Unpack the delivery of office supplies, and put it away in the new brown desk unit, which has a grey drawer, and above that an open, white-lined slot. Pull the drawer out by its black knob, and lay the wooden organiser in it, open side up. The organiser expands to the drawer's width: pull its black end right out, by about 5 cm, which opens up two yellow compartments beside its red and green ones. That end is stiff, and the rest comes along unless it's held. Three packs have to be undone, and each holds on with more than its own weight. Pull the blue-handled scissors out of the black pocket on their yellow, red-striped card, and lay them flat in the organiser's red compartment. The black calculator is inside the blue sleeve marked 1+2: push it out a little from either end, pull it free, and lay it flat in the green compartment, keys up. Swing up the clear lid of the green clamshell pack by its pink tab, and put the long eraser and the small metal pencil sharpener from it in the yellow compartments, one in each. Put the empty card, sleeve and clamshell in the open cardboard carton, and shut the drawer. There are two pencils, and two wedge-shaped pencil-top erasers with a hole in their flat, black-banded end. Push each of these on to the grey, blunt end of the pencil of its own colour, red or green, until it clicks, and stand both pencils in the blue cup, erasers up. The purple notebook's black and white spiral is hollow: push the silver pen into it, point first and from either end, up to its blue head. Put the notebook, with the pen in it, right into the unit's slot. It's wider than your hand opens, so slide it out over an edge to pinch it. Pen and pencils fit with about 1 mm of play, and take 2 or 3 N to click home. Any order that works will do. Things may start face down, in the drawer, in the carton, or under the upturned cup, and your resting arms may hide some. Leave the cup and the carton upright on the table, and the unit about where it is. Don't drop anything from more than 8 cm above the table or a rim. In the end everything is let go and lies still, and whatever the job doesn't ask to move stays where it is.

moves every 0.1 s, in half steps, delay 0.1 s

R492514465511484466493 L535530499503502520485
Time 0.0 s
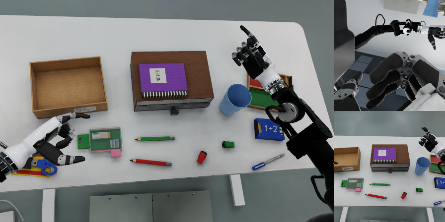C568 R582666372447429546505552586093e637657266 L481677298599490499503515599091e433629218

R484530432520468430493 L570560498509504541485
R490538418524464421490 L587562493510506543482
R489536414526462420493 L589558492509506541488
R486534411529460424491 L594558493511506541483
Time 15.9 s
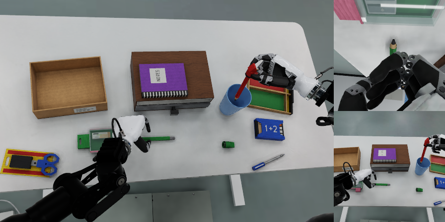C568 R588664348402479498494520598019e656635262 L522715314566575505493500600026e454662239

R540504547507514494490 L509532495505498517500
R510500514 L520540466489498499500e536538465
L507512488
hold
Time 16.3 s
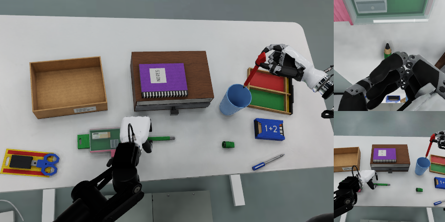C568 R593665353402481504500518598019e654636263 L524719313561579507492497600026e463672233

hold
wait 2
R499530496 L499510502
R499558490 L501518502
R501560489 L502518499
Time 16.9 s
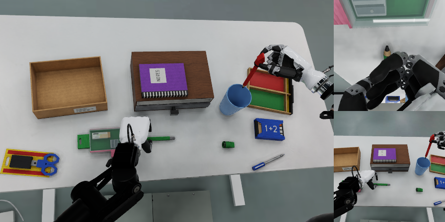C568 R593671353402481503500517599019e653639263 L523721314561579507492497600026e464673232

R501560489 L502516499e522518484
R501564489 L500518500e525520479
R501560489 L508522490
R502550491 L505510495
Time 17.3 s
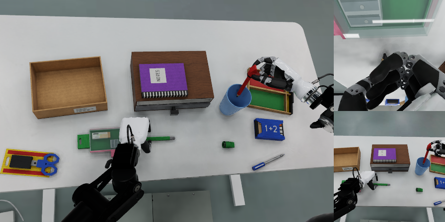C568 R593681351402481503500517599019e651644264 L523724314561579507492497600026e466675230

R502544491
R500542492 Le517512487
R500534494 Le521514484
R501526496 L508506490
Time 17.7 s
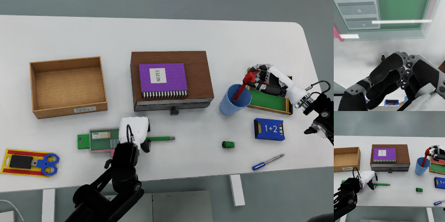C568 R593688350402481504500517599019e649648264 L524724313561579507492498600026e468676229

R501522496 L498504501499500502482
R501518496 L497502503501500502482
R501518496 L499502502500500500493
R501518496e492520494 Le521512484
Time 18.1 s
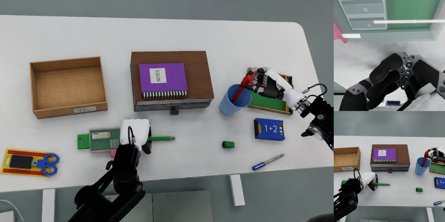C568 R593691349402481503500517599019e647650264 L523725314560580507492497600013e469677228

R501518496e492520494 L498502501e522514482
R503516497 L505508495
R501512498 L499506498
R501506498
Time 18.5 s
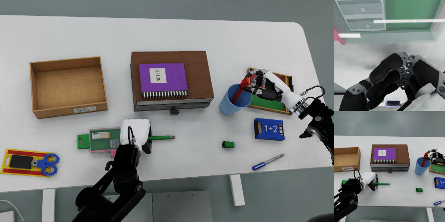C568 R593693349402481504500517599019e646652263 L524725313561579506492498600013e471677227

R501504498
R501504498500500500526 L496500501501500502489
R501504498500498500526 L499502498500500500489
R501504498498500501515 L500500500500500500495
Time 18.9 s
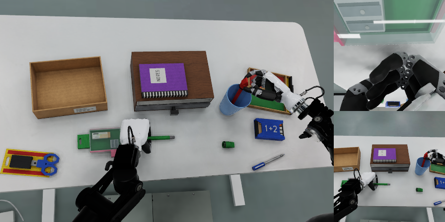C568 R593694349402481503500517599033e646652263 L524725314560579507492498600008e471678227

hold
hold
hold
hold
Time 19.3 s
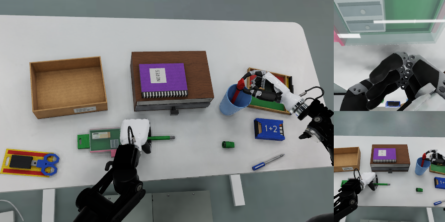C568 R593693348402481504500518598034e649650262 L524725314560579507492498600008e471678227

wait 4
R520478499
R541456497
R542442480506496478500
R533438460511492456500
R508470429511492449500
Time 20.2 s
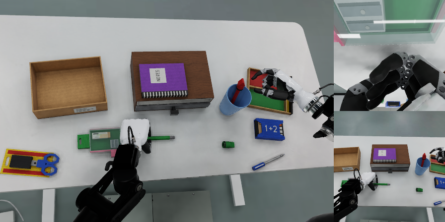C568 R600684344400496501500515599034e656643258 L524725314560580507492498600008e471678227

R486510409511492449500
R467540401507490457500
R465550410507494463500
R462564415505494465500
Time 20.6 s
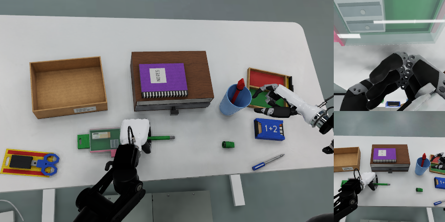C568 R595690326405530498500507600034e665633250 L524725314560580507492498600008e471678227

R463570419505492465500
R467578430505492465500
R465586439505492465500
R472588458502494470500
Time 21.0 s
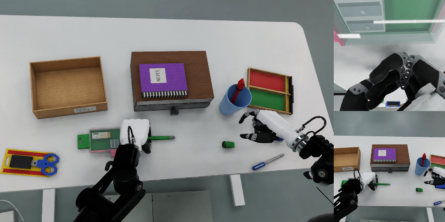C568 R590707313417555496497503600034e664635250 L524725314560580507492498600008e471678227

R479584475502496479500
R491548490501498489500
R494516491
hold
